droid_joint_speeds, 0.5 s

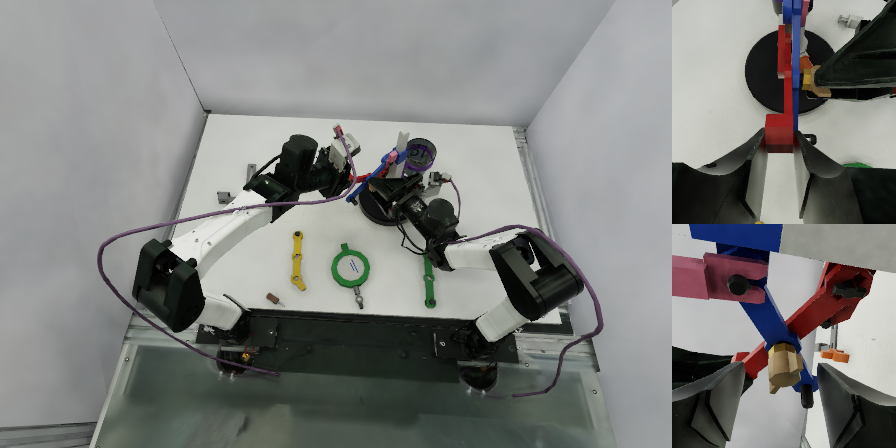R joints 31 93 30 64 -8 80, 347 -33 192, 79 62 1, 12 -13 -99, 61. L joints -32 80 64 -11 17 9, 338 46 232, 57 -70 -43, -78 -63 -1, 20. Camera -159 42 930, 47 3 -88, 6 -100 0

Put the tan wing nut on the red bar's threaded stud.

[0.20, -0.15, 0.05, -0.20, 0.19, -1.95, 0.35, 0.00, 0.00, 0.00, 0.00, 0.00, 0.00, 1.00]
